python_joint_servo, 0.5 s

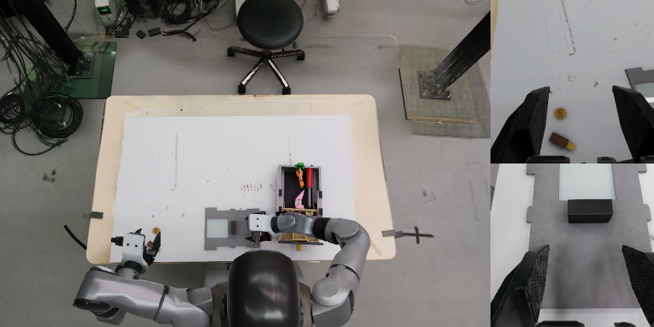R joints -60 -37 102 14 49 -7 15, 199 18 32, -1 74 -67, 100 0 -1, 55. L joints 54 121 -44 -23 -86 -76 3, 173 289 174, 81 -14 -57, -16 -99 1, 49. Camera 65 38 1115, 31 -1 -95, -1 -100 1
right.servo_j([-1.047, -0.650, 1.783, 0.248, 0.853, -0.121, 0.268])
right.gripper.move(0.055)
left.servo_j([0.938, 2.112, -0.768, -0.397, -1.507, -1.328, 0.050])
left.gripper.move(0.049)

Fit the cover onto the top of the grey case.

right.servo_j([-1.060, -0.644, 1.767, 0.243, 0.855, -0.126, 0.264])
right.gripper.move(0.056)
left.servo_j([0.947, 2.112, -0.783, -0.386, -1.504, -1.334, 0.046])
left.gripper.move(0.050)
